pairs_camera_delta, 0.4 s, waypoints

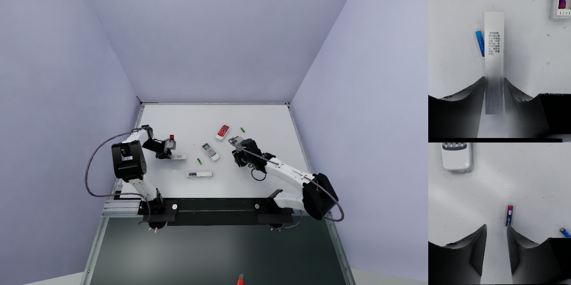R 136 98 970, -42 -7 91, 79 -51 33, 28. L -262 79 1003, 68 36 64, 4 85 -52, 26. Camera 957, 1 -52 -85

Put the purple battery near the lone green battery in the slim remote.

R: position x=+21 y=-1 z=+15 rotation rx=+2.5 ry=+1.5 rz=+5.0 grip=+1 | L: position x=+0 y=+0 z=+0 rotation rx=+0.1 ry=+0.0 rz=+0.1 grip=-26
